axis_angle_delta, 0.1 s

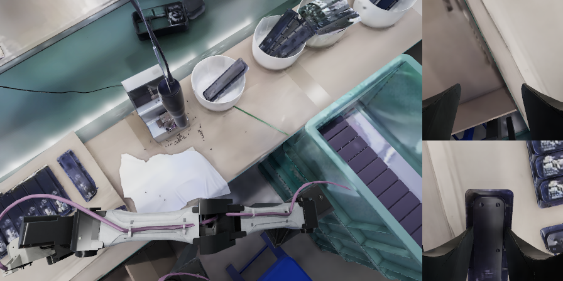R 263 359 91, 7 69 -72, 100 -7 3, 36. L 113 568 177, 18 49 -85, 94 -34 0, 72. Camera 153 0 759, 23 -13 -96, -50 -87 0

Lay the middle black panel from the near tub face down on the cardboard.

right position: 0.1 -0.2 0.1; rotation: -0.12 -0.30 -0.95 0.4; gripper: 1.5
left position: 0.0 0.0 0.0; rotation: 0.14 0.71 0.69 0.1; gripper: 7.4
